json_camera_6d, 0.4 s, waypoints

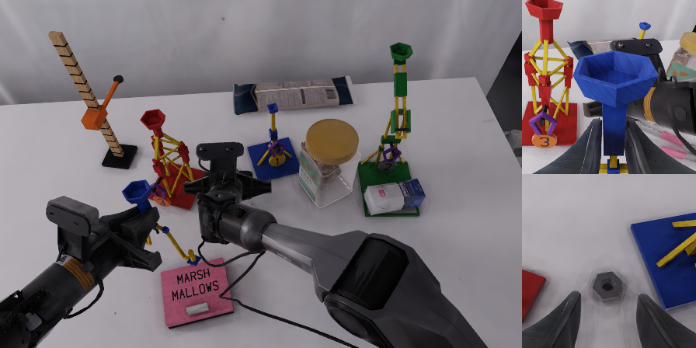R -57 5 814, 3 -25 97, 100 -1 -4, 38. L -173 61 614, 48 -52 71, 88 23 -42, 13. Camera 707, -4 -57 -82
{"right": {"position": [-0.057, 0.005, 0.814], "rotation": [-0.024, -0.968, -0.249, 0.999, -0.015, -0.037], "gripper": 0.038}, "left": {"position": [-0.173, 0.061, 0.614], "rotation": [-0.059, -0.824, -0.564, 0.877, 0.226, -0.423], "gripper": 0.013}}

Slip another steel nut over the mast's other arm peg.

{"right": {"position": [-0.057, -0.001, 0.831], "rotation": [-0.024, -0.967, -0.255, 0.999, -0.014, -0.041], "gripper": 0.038}, "left": {"position": [-0.177, 0.060, 0.616], "rotation": [-0.063, -0.828, -0.558, 0.882, 0.215, -0.419], "gripper": 0.011}}
